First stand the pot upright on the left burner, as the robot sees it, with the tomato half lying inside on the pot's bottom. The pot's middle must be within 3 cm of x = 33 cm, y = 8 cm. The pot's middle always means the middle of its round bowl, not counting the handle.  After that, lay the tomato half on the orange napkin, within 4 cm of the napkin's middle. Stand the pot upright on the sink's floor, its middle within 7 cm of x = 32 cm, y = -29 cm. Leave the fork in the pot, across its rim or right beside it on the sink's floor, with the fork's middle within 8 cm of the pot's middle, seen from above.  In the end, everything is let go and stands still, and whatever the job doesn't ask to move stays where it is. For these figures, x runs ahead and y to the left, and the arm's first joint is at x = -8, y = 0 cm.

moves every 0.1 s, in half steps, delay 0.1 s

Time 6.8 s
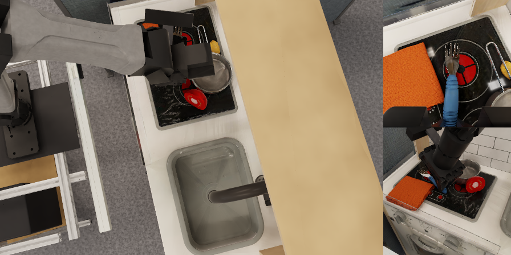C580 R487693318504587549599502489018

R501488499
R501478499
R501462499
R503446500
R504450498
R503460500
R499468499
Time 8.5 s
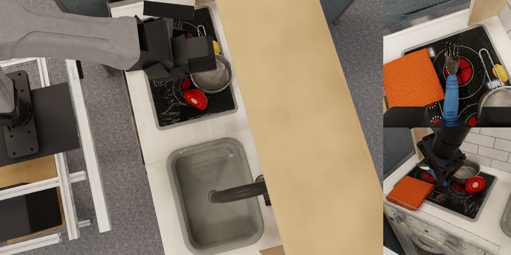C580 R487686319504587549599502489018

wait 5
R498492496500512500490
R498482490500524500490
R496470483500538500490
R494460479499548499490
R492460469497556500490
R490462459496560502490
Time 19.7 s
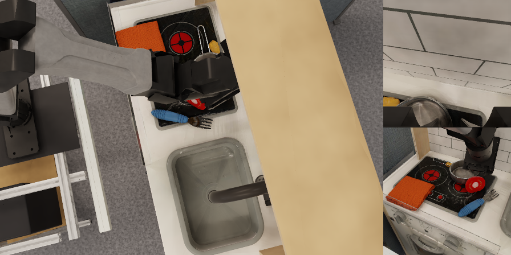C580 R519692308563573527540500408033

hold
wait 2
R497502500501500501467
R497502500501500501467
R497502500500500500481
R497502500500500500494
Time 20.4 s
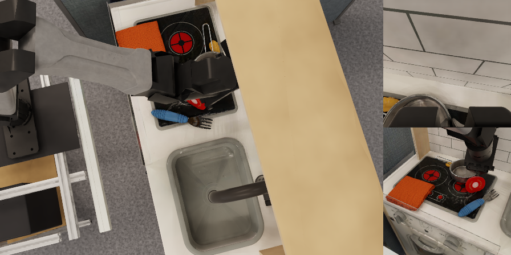C580 R519692308563573527540500408006

R497502500500500500494
R497502500500500500494
R497490500
R497480500
R497464500
R497446500
R499448499
R506450500
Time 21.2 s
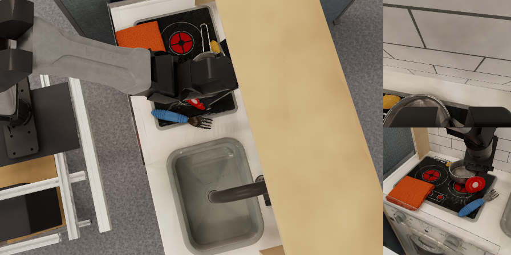C580 R517691308561575527540501408006

R511454499
R511460499
R513458501501500493494
R516458500501500493494
R516460500501500493494
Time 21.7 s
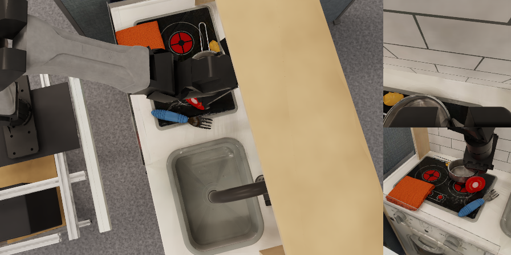C580 R517689308560575527540501408006

R510472501500500494494
R503490500
R496506499
R494512500
R497510500
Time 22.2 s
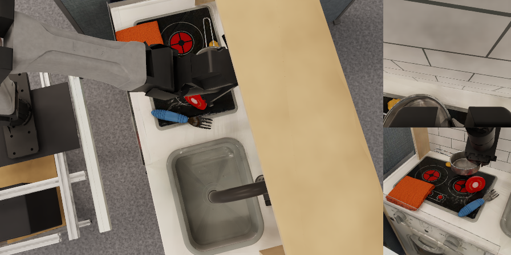C580 R519685308563573527540500408006

R497508500
R497508500
R499508499
R499508499
R497508500
R499508499
R499508499
R480500522500496500494
R462494546501492501494
R458490551501492501494
R456474562503490497494
R458466562502492494494
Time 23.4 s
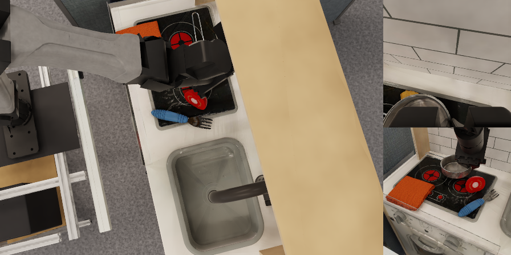C580 R513686316559575530544501410006

R453468562501492493494
R466476547501496496494
R478496537
R490510529501504496494
R490518526501506496494
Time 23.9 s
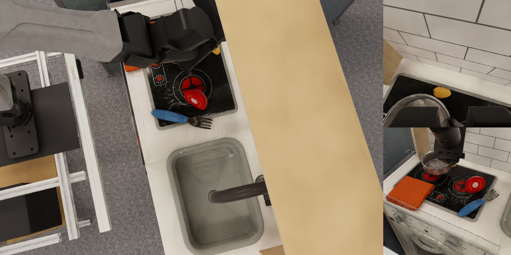C580 R505685325558575532548500413006

R495516527502504494494
R503510524504504493494
R508512512502504494494
R509514505502504494494
R506522502
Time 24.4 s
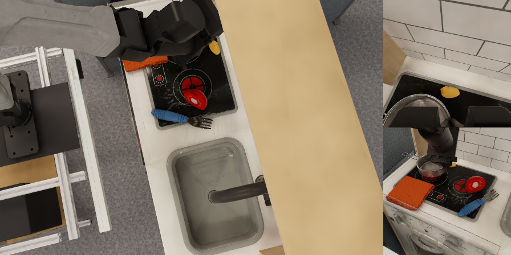C580 R504687329559574532548500412006

R500526503
R500528503
R502524504
R503516505
R503510505
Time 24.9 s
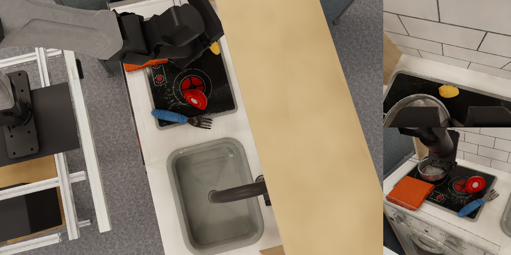C580 R504691329560574531547499412006

R502506504
R502506504
R500506503
R499504501
hold
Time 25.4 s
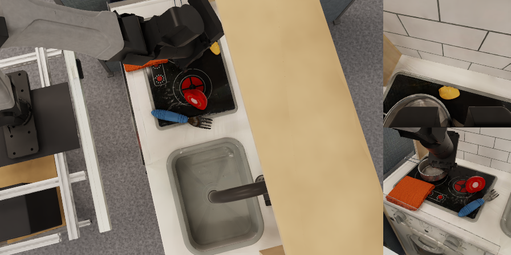C580 R505692329561573532547500412006

hold
hold
hold
R500498500500498500524
R500498500500498500524
R491478495499504501521
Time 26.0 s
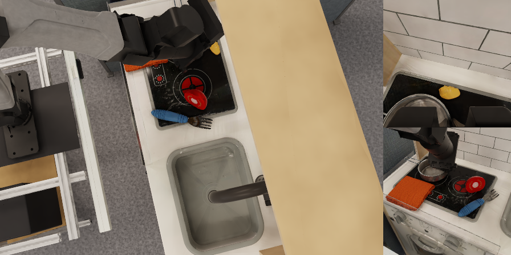C580 R504692329561573532547500412029

R485458490499510501500
R476438482496526502500
R473420476493538499500
R473424473491548498500
R474436466490554502500
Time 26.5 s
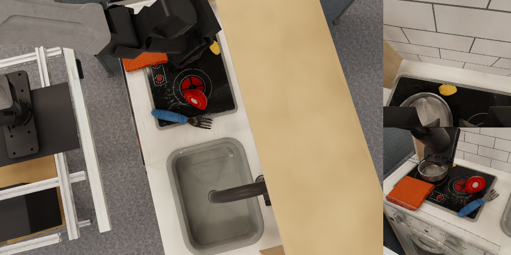C580 R502682329565572523535498406029

R478456456489558503500
R480462450489560503500
R486468447489560501507
R490470445490560499507
R499474435490560499510
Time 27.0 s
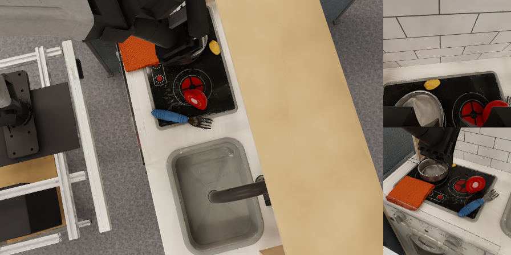C580 R498679322567574496503492400037

R506478427490556499505
R506484439492544501500
R505498443492536503505
R505506446492532506505
R506504451493528507500
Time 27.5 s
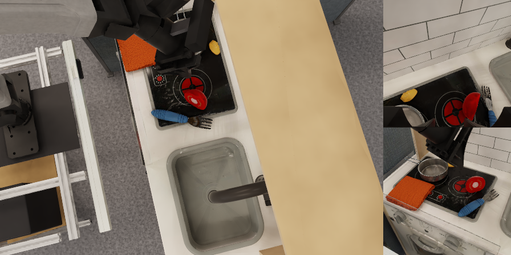C580 R500677314564573477478488403048

R507500458495524506500
R508496464496520504500
R505494470495518503500
R503496473493526505500
R501496474493536505500
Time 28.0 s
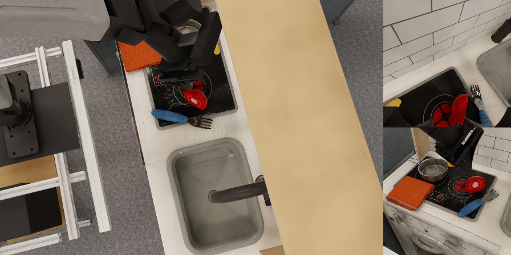C580 R501679309559574468467486407048

R500500476493538505500
R496506475493536507500
R492504476495526506500
R490500481495518506500
R492494485495510503500
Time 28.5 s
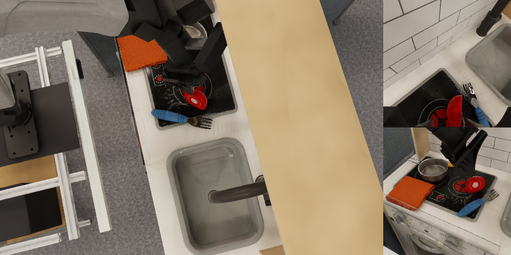C580 R502680307551574457452483414048

R498492487496506502500
R499492489
R499492492
R501494493
R501496496
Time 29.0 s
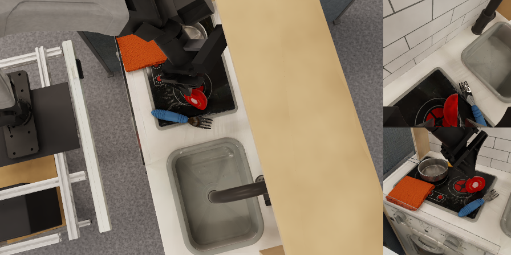C580 R502679306550574455450482415048

hold
hold
hold
hold
hold
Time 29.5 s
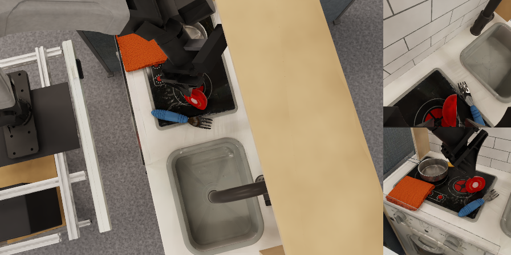C580 R502680306549574454450481416048

hold
R505518494
R511538488
R513554482
R511566478
R509558481
R512544489
R513526498503496497500
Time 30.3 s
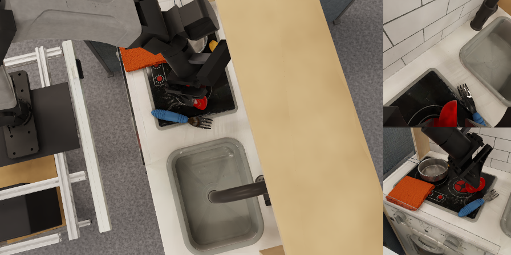C580 R504689301548574452448480417048

R509518502503496497500
R503516503504496498460
R499514501503496500460
R494514500503496503466
R493514502503496503479
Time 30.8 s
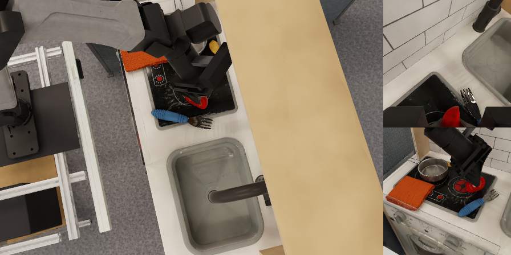C580 R505690302550573453448481417020

R493514502503496503480
R492514501503496503480
R490514502
R487498502503498505490
R485482502502500507490
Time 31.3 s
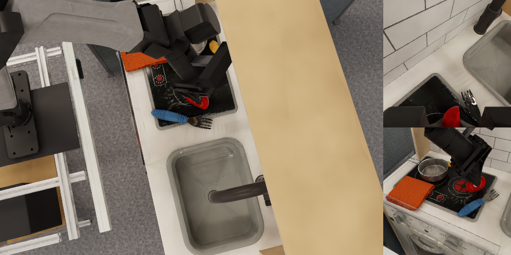C580 R506690301552572453449482416020

R480458504503500505490
R478434507502500507490
R485436508
R501438508
R507450507502502491490
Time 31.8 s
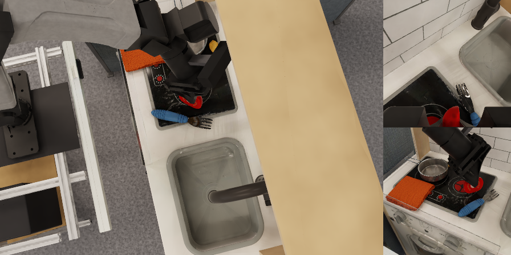C580 R502687301547575454451479416020

R506460505502502491490
R507462507502502491490
R510462506502502491490
R512464505502502491490
R512472505502500491490
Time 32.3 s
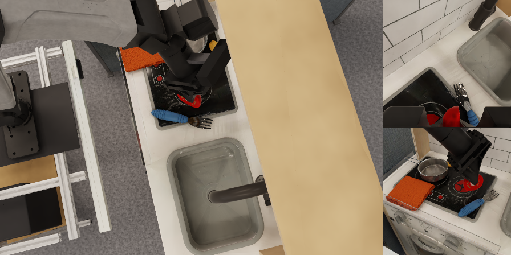C580 R502683302547575454450480416020

R506486502
hold
R500504500
R500506500
R500506500
R500506500
R500506500
R500506500
R500504500
R500506500
R500504500
R495502527500490500490
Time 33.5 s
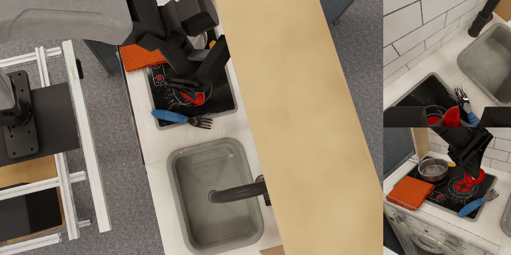C580 R503681302550574455449483416020

R489500552500478500490
R479494575500470500490
R473488585503466500490
R474476587505466497490
R484474558507476495490
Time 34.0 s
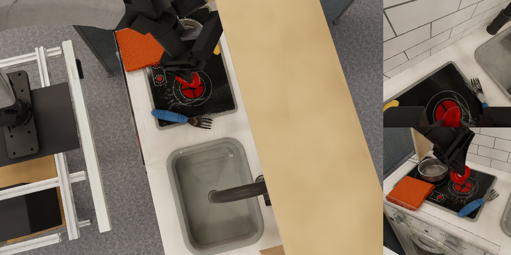C580 R500681316556574464465482408020

R488478559505476497490
R490482566504472498490
R489486570503470500490
R498488584506462500490
R510492579507460498490
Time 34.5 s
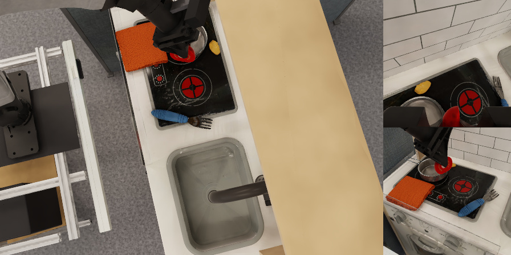C580 R497680329562575476482483403020

R518492558507468498490
R520508544505474497490
R516524533504478498490
R511536526503480500490
R503542518501480501490
